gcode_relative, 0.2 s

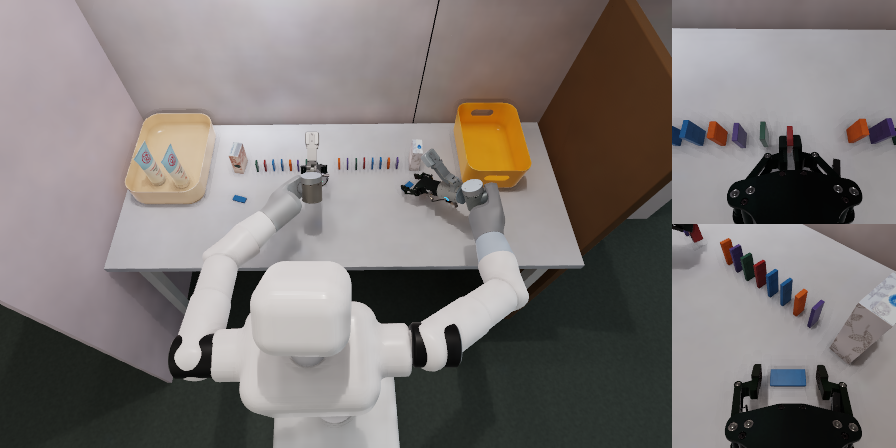R 620 -320 42, 62 56 -54, 67 -74 1, 60. L 701 7 50, 81 -1 -59, -1 -100 0, 6. Camera -193 -46 1184, 50 -1 -87, -3 -100 -1

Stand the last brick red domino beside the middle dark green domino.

T1 G91 G1 X1.5 Y2.3 Z-12.1 A0.3 B0.3 C0.5 S59.9
T2 G91 G1 X5.5 Y-0.4 Z-6.7 A0.0 B0.0 C0.0 S0.0
